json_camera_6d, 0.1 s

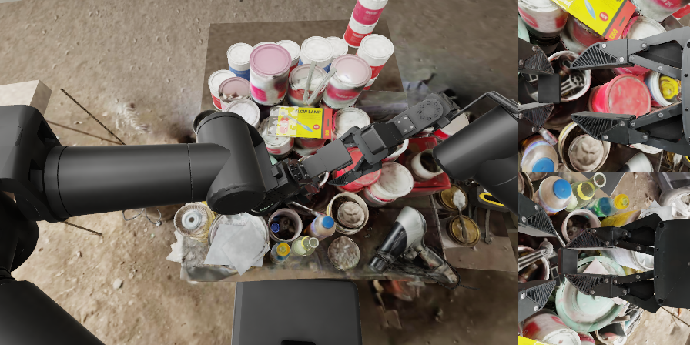R 165 -10 600, -55 43 71, -45 -88 18, 54. L 125 14 606, 44 -3 90, 43 88 -19, 35. Camera 845, 1 -35 -94
{"right": {"position": [0.165, -0.010, 0.600], "rotation": [-0.703, 0.217, -0.677, -0.447, -0.875, 0.184], "gripper": 0.054}, "left": {"position": [0.125, 0.014, 0.606], "rotation": [0.786, -0.467, -0.405, 0.429, 0.884, -0.185], "gripper": 0.035}}

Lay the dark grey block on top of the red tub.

{"right": {"position": [0.159, -0.005, 0.606], "rotation": [-0.702, 0.218, -0.678, -0.449, -0.874, 0.185], "gripper": 0.053}, "left": {"position": [0.125, 0.014, 0.606], "rotation": [0.787, -0.465, -0.405, 0.428, 0.885, -0.185], "gripper": 0.024}}
